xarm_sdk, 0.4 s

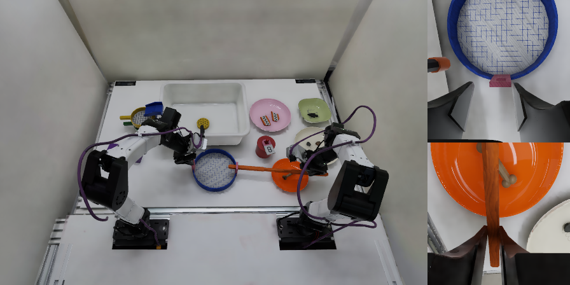R 203 -350 67, 3 32 -95, 99 -10 -1, 14. L 257 114 104, -3 -68 -73, -99 11 -5, 50. Camera -201 36 959, 52 0 -85, -1 -100 0
right.set_servo_cartesian([203.2, -349.5, 66.8, -179.6, -18.4, 83.9])
right.set_gripper_position(136)
left.set_servo_cartesian([256.6, 113.5, 103.6, -175.8, -42.9, -99.1])
left.set_gripper_position(487)

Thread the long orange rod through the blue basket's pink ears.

right.set_servo_cartesian([203.3, -349.5, 67.0, -179.7, -18.4, 84.0])
right.set_gripper_position(0)
left.set_servo_cartesian([245.8, 115.6, 98.7, -180.1, -44.0, -96.3])
left.set_gripper_position(492)
